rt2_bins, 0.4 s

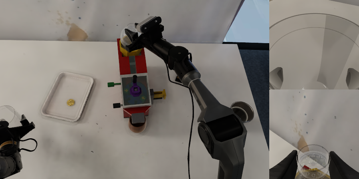R 571 -8 307, 74 65 -17, 66 -75 0, 39. L 276 455 92, 79 43 -45, 48 -88 0, 85. Camera -5 -18 854, 50 0 -86, 2 -100 1

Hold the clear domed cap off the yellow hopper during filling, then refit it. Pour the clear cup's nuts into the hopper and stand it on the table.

0 127 129 125 128 128 129 171 129 128 129 130 128 127 1
